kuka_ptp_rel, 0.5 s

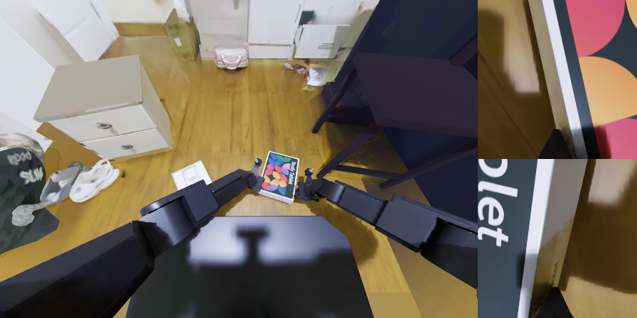R joints -18 38 60 -69 -89 -17 36, 428 -242 54, 10 35 -93, -19 -91 -36, 0. L joints 25 0 -62 46 49 5 -36, 487 -69 50, 18 -43 -89, -48 -82 30, 0. Torso joints 330. Base. Camera 217 26 761, 50 0 -86, 0 -100 0

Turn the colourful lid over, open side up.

R: PTP_REL {A1 0.60, A2 2.80, A3 -0.31, A4 -17.24, A5 3.83, A6 -12.30, A7 -3.35}
L: PTP_REL {A1 -4.98, A2 -8.90, A3 3.50, A4 23.42, A5 -0.87, A6 13.24, A7 -7.28}
